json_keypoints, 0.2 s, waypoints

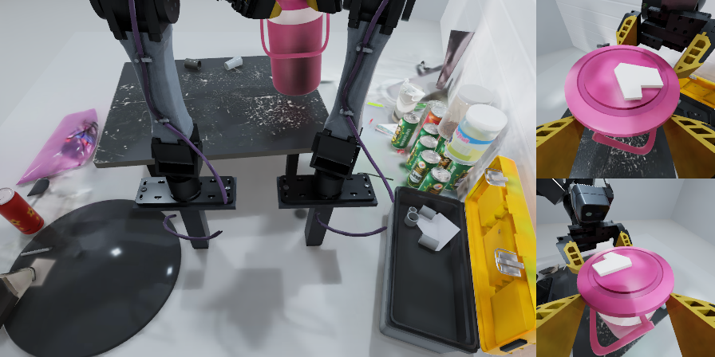R 333 -141 501, 39 85 -36, 91 -41 0, 93. L 342 -36 473, 17 -90 -41, -96 -24 12, 93. Camera -409 2 749, 64 -4 -76, -4 -100 2
{"right": {"points": [286.8, -242.9, 544.5, 281.5, -117.9, 500.7, 384.5, -164.4, 501.2]}, "left": {"points": [321.0, 71.8, 521.9, 287.1, -49.2, 479.3, 396.0, -22.2, 465.8]}}

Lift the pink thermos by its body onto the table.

{"right": {"points": [307.2, -208.4, 532.8, 285.8, -83.5, 493.7, 394.0, -116.2, 493.3]}, "left": {"points": [294.8, 92.3, 546.8, 273.1, -32.5, 507.3, 381.7, -1.6, 511.7]}}
